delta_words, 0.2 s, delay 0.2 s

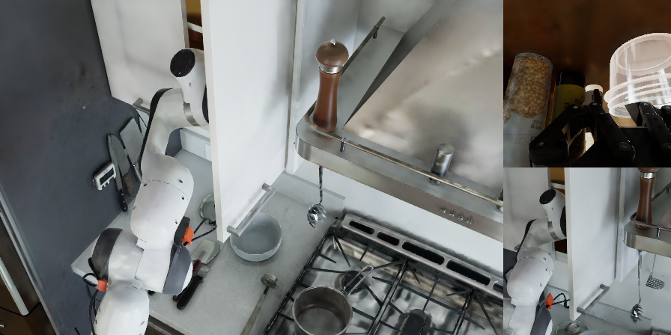R 4 1138 1323, 47 69 55, -75 0 66, 38. Camera 1753, 0 74 67, 100 0 0

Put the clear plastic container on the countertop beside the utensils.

R up 1 tipright 1 close 1
